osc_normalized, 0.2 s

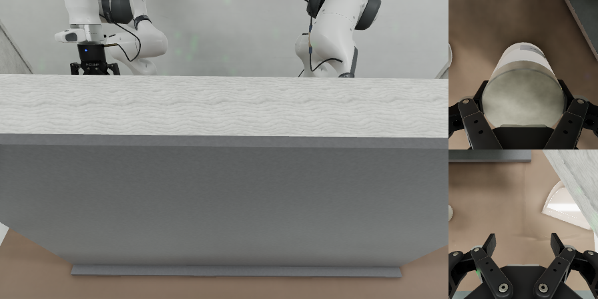R 374 -447 273, 47 0 -88, 0 -100 0, 87. L 596 137 93, -1 0 -100, 80 -60 0, 78. Camera 1055 -30 879, -60 0 -80, -1 100 1

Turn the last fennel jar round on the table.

[0.000, 0.000, 0.000, 0.000, 0.000, 0.000, -1.00, 0.000, 0.000, 0.000, 0.007, -0.001, -0.474, 0.16]
